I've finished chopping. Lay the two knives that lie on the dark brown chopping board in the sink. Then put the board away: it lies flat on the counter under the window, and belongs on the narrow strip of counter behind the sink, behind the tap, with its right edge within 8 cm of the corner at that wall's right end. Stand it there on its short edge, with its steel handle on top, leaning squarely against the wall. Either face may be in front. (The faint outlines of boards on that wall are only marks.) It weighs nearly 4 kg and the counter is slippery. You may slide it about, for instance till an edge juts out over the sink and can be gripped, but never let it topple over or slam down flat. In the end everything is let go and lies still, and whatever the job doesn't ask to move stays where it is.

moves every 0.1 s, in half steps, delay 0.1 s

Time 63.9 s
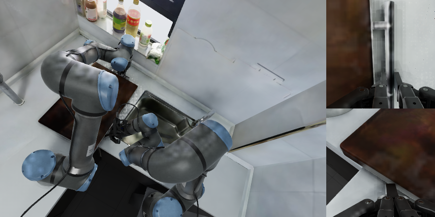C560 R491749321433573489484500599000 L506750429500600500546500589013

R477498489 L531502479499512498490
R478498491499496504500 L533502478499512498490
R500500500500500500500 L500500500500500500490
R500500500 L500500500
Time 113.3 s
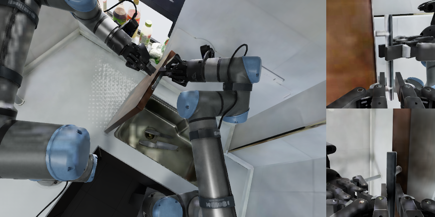C560 R537627354433566533560575471013 L526622351584529454525404486016

R477498512496500495490 L393472563523500543500
R467496516495500493490 L392476567523500543500
R455494522494500489490 L397492580526500538500
R451492523494500489490 L402504589526500533500
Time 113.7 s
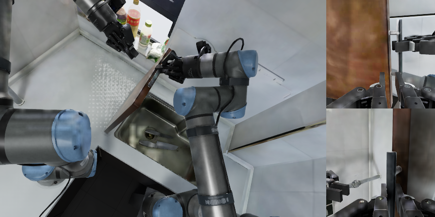C560 R532626357435570531563572470013 L506618363573556460549417472016

R444494528493500486490 L416526599527500522500
R442494529493500486490 L425536602526500519500
R438494530493500486490 L439552606525502510500
R438496530494500487490 L446558608526502508500
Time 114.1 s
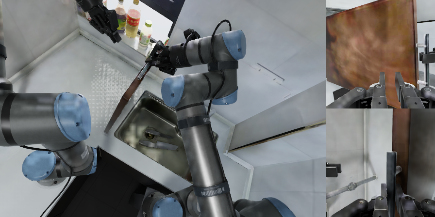C560 R522624362442576528569565467013 L492624382564571470559430459016

R440498529494500487490 L450564606525502506500
R442500529494500487490 L452564606525502506500
R451500523494500489490 L450564606525502506500
R459502521494500489490 L450562606525504504500
